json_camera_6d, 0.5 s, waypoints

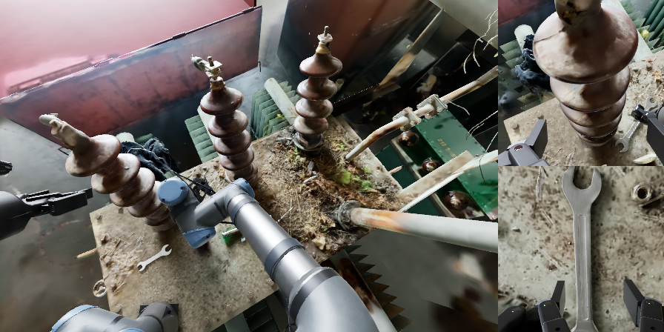R -214 187 795, -2 39 92, 80 56 -21, 55. L -397 61 425, -3 -13 99, 100 -5 2, 87. Camera 857, 2 -39 -92
{"right": {"position": [-0.214, 0.187, 0.795], "rotation": [0.596, -0.735, 0.323, 0.802, 0.557, -0.214], "gripper": 0.055}, "left": {"position": [-0.397, 0.061, 0.425], "rotation": [-0.043, -0.990, -0.135, 0.999, -0.046, 0.019], "gripper": 0.087}}

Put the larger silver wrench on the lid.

{"right": {"position": [-0.218, 0.189, 0.831], "rotation": [0.589, -0.740, 0.325, 0.808, 0.550, -0.211], "gripper": 0.034}, "left": {"position": [-0.397, 0.061, 0.424], "rotation": [-0.043, -0.990, -0.135, 0.999, -0.046, 0.019], "gripper": 0.087}}
